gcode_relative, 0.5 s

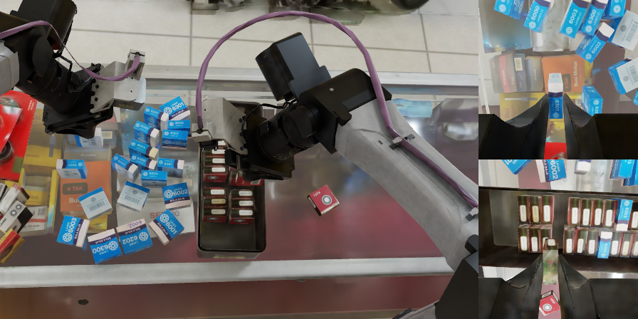R 270 -110 114, -3 51 -86, 100 -2 -4, 15. L 355 124 76, -5 -52 -85, -100 1 5, 14. Camera -4 12 853, 36 -14 -92, -5 -99 13

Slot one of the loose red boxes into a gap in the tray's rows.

T1 G91 G1 X1.3 Y2.8 Z-4.1 A1.5 B-0.7 C0.4 S0.0
T2 G91 G1 X3.5 Y-1.0 Z0.1 A-0.4 B-0.6 C0.1 S0.0
